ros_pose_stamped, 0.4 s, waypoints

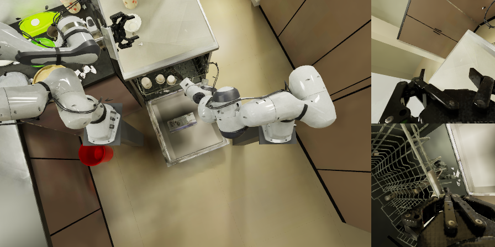R 280 22 -246, 54 22 -81, -84 10 -53, 0. L 364 246 263, 52 -81 -28, -52 -4 -86, 88. Camera -254 28 1129, 18 -1 -98, -1 -100 0
right_pose: {position: {x: 0.2797, y: 0.0220, z: -0.2461}, orientation: {x: -0.660, y: 0.684, z: -0.113, w: 0.287}}
right_gripper: {position: 0.0000}
left_pose: {position: {x: 0.3636, y: 0.2458, z: 0.2632}, orientation: {x: -0.399, y: 0.693, z: -0.599, w: 0.030}}
left_gripper: {position: 0.0878}

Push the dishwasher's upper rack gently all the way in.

right_pose: {position: {x: 0.3139, y: 0.0337, z: -0.2494}, orientation: {x: -0.655, y: 0.680, z: -0.122, w: 0.307}}
right_gripper: {position: 0.0004}
left_pose: {position: {x: 0.3635, y: 0.2458, z: 0.2630}, orientation: {x: -0.398, y: 0.694, z: -0.599, w: 0.031}}
left_gripper: {position: 0.0874}
